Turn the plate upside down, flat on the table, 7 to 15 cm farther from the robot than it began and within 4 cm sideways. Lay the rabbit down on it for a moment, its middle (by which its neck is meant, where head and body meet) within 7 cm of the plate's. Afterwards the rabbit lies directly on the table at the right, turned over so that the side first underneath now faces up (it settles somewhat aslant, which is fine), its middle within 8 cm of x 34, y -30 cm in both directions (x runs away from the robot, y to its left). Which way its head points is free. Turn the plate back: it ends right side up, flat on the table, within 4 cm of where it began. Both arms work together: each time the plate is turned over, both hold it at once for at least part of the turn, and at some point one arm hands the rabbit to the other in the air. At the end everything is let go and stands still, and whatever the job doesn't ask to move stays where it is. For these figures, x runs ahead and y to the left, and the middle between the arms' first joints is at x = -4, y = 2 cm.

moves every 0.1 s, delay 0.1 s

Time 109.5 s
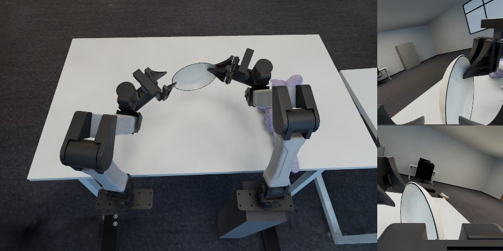C559 R522661412407489536537472588010 L488660399573488568568531433051

L516515515492499499500
L514514513493499499500
L510515509494499499500
L509515507494500500500
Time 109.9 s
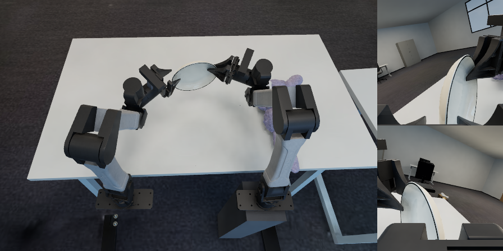C559 R522661412407489536537472588010 L493661404571489569569529433047

L509515507494500500500
L510513507495500500500
L510514506495501500500
L510515506494501500500
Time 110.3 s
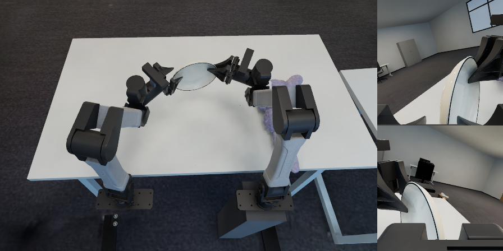C559 R522661412407489536537472588010 L495661406571489569569528434047

L509516506494501500500
L507515504494501500500
L505516502494501500500
L504516500494501500500
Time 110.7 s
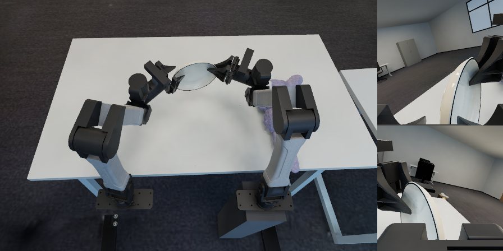C559 R522661412407489536537472588010 L496661407571489569569528433047

L504516500495501500500
L504516500495501500500
L504516500494501500500
L504513500495500500500
L503507499497500500500
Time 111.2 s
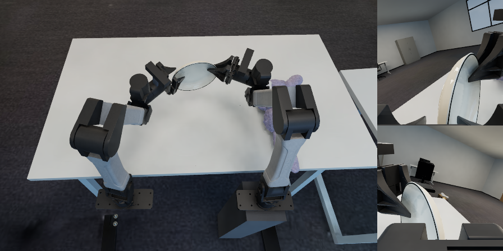C559 R522661412407489536537472588010 L496664407571492569569526432047

L501504500
L500503500
L499503500
hold
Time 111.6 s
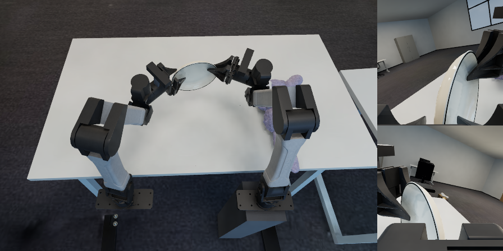C559 R522661412407489536537472588010 L497664407571492569569525432047

L499501500500500500460
L499501500500500500460
L499501500500500500469
L499500500500500500486
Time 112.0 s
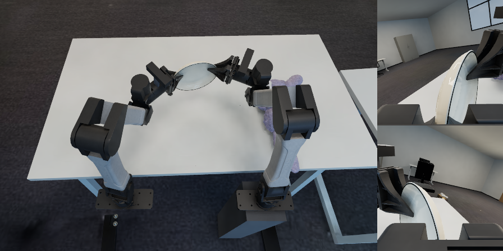C559 R522661412407489536537471588009 L497664407571492570569524432015

L499500500501500501487
L499500500501500501487
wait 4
R501505497492499497491 L501506495493500498490
R501510494484499495491 L502512491485500495490
R501509490481498493491 L503512487480499493490
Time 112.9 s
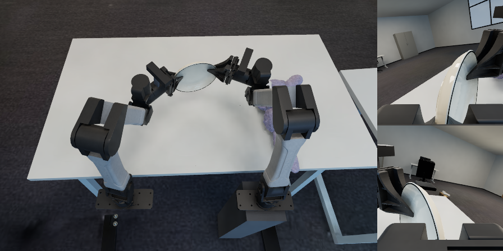C559 R522664412407494536536478591009 L497668407571497570569519430014

R502500488484498493491 L503504486482498492490
R502495487486497493491 L503499485483498491490
R501493488487497493491 L503496485484497491490
R501494488487497493491 L503497485483496491490
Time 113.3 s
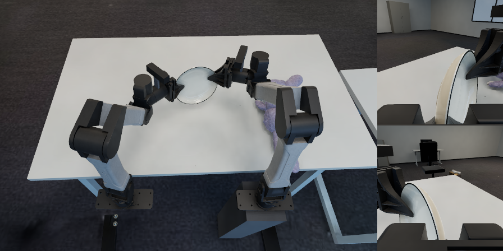C559 R523672409407514534535504594009 L498676402572511569570492429014

R501496489486497493491 L502498486482496491490
R501496490486497493491 L502499487482496491490
R501499492486497493491 L501500488481496491490
R501503493485497494491 L501504489480496492490
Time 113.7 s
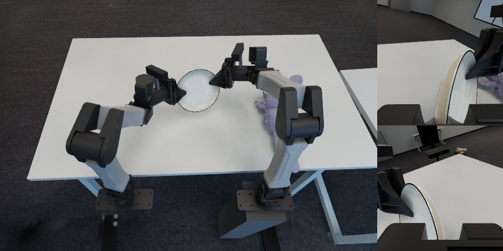C559 R525674405409533527536525590009 L501679396573522565568466436014

R500508493483496495491 L501508488479495493490
R500510492482496495491 L501509488478496493490
R500510492482496495491 L500509489478495493490
R500510492482497495491 L501508489479496492490
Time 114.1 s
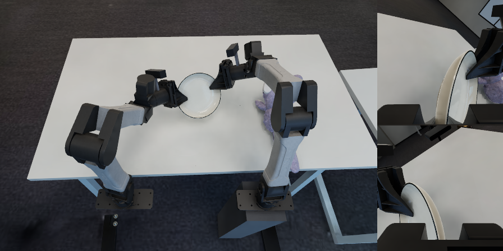C559 R525679401412546514537545582009 L502684390573533559566444450014

R500511492481498495491 L502509488478496492490
R500509494486498496521 L502507492483497494490
R500507496490499498521 L500505496488497496490
R502502497494499499533 L500502498492498497490
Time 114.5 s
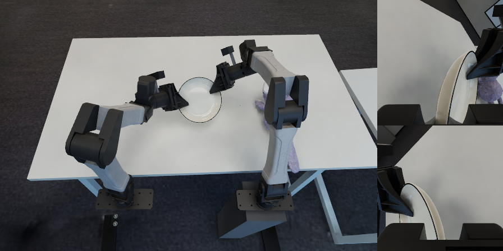C559 R526682399415553505538555574021 L502688387574540555564433463014

R504504494493499500512 L502493501495498495490
R512505493493499500512 L503488502497498494490
R519503493494499500500 L503488502497499494490
R529494496497499500500 L507490499497499494490
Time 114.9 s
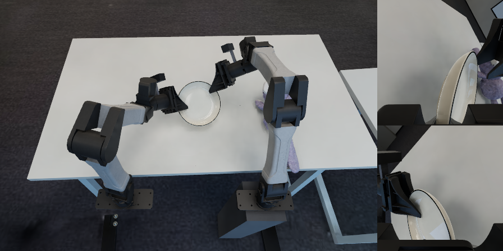C559 R527679398416554501539559571049 L502691386573544553565431467014

R535488499500500500500 L512490496497499494490
R537483502504505497500 L520493491494499494490
R535482502505510494500 L527496487491499493490
R525486497503508495500 L524496488492500493490
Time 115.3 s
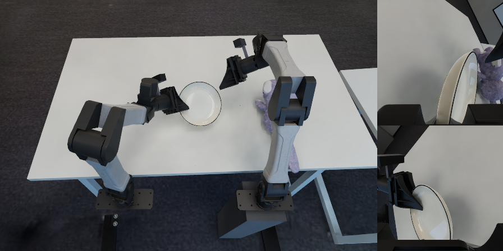C559 R537674399417556505543558569049 L504691385572545552565430470014

R520478492503510495500 L527498485489499493490
R518477489502511495500 L531500483487498493490
R519481488499512494500 L536501481486498492490
R519483489498513494507 L538504479485498492490
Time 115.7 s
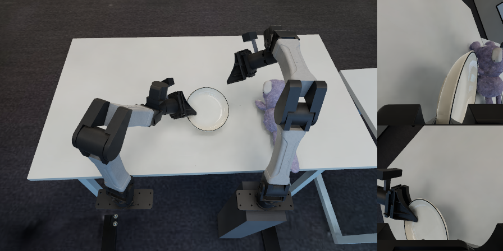C559 R545665401423561520555548569049 L514695378574549545563425478014

R518485490499514494507 L537504481484496492490
R516487489499514494500 L538505481483496492490
R516485488498516494500 L538508482482496491490
R517484488499518493500 L538509484481496490490
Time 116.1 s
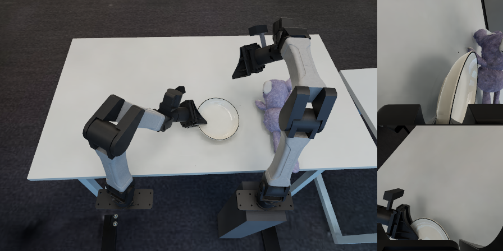C559 R549659401431565533567540563057 L524703371575554538561421491014

R514491488498515495500 L528500492486496491490
R509499488496510497500 L523496497489496491490
R506508489494505499500 L520498500492497493490
R504512490494503500500 L517501500494498494490
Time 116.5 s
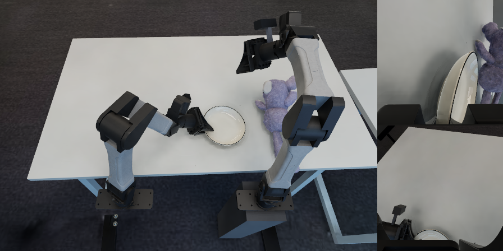C559 R552653401438566542575534556057 L529707368576555533558419503014

R503511490494501501500 L514503500496499495490
R502511490495501501500 L509503499497499497514
R502508492496500501500 L507503499498500498505
R500504493 L505499499499500499515
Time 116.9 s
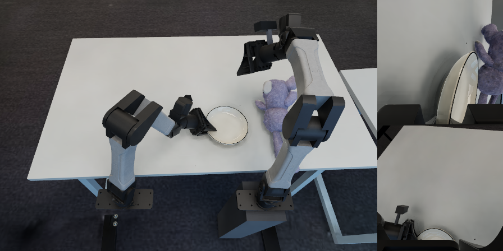C559 R553657400439568540576537553057 L533707368579552532553415506023

R499499496 L502500498498499501505
R499498497 L499497497498499501512
R499498498 L495497495
R499498498 L489493492498499501506
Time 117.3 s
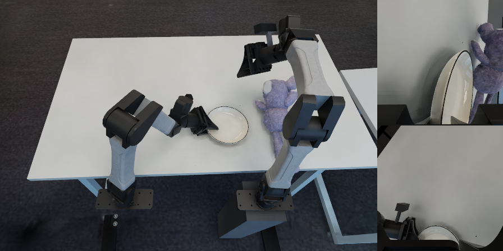C559 R553657399439569540577537552057 L533706368580552531553415506031

R499498499 L483490491
L473482487500499502500
L466474487501498502500
L472473491503499500500
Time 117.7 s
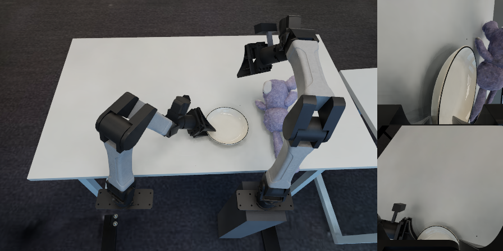C559 R553656399439568540576538553057 L526704364576557531557418509033

L475468493507499504507
L472469489507498509507
L472469492509497510500
L475467500513496510510
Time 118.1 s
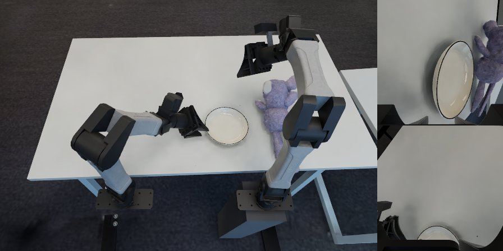C559 R553656399439568540576538553057 L520696360573561532562422507041

L477474502512495512510
L481474506512495511505
L488470511513496508500
L492470511512497506510
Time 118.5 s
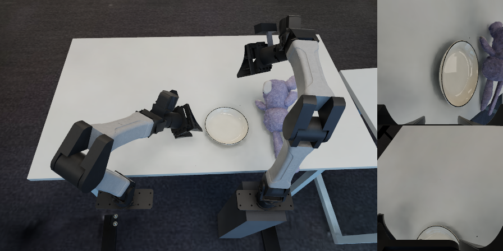C559 R553656399439568540576537553057 L511690358562569538574432504050

L495474508511497506510
L496477505509497505505
L497478505509497504500
L497478506508497503500
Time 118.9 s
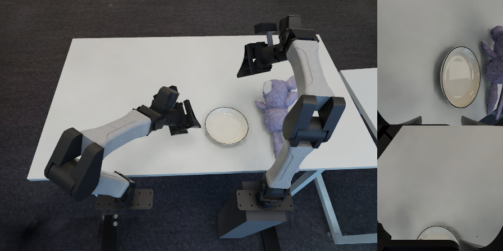C559 R553656399439568540576537553057 L509687358555572543579439501061

L498478505508498503500
L498478504508498503500
L500479504507498502500
L501481504506498500500
